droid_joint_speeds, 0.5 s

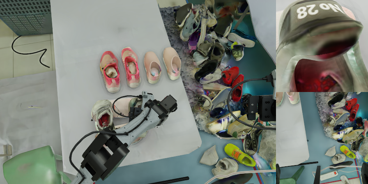R joints -12 77 98 -84 -6 -10, 276 -352 419, 47 0 -88, -1 -100 -1, 98. L joints -50 143 110 -61 -28 -44, 353 14 88, 32 35 -88, -5 -92 -38, 74. Camera 98 32 1052, 35 -3 -93, -7 -100 0

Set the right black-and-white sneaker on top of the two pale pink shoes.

[0.00, 0.00, 0.00, 0.00, 0.00, 0.00, 0.00, 0.00, 0.02, 0.02, 0.00, -0.03, -0.04, 0.35]
